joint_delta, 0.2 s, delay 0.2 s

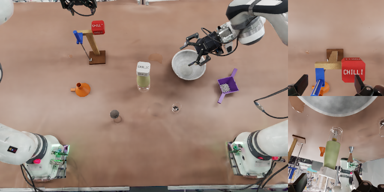R joints 10 4 6 -135 69 112 31, 400 -189 242, -27 83 -48, -90 -40 -19, 85. L joints -22 15 -2 -92 1 107 -26, 590 292 330, -1 3 -100, 4 -100 -3, 85. Camera -82 9 1055, 33 0 -94, -1 -100 -1

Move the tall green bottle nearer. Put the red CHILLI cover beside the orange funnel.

R526543532463660545455500 L483510490502494516464500
